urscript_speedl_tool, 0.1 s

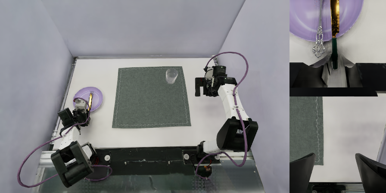R 353 797 493, -1 87 49, 100 0 3, 91. L -358 927 389, 10 67 74, 99 -2 -12, 22. Camera 957, 0 86 51, 100 0 0

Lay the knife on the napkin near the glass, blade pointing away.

speedl(in_tool([0.000, 0.000, 0.000, 0.00, 0.00, 0.00]), a=5) # right
rq_move(2) # right
speedl(in_tool([-0.006, -0.001, 0.024, -0.03, 0.01, -0.01]), a=5) # left
rq_move(197) # left
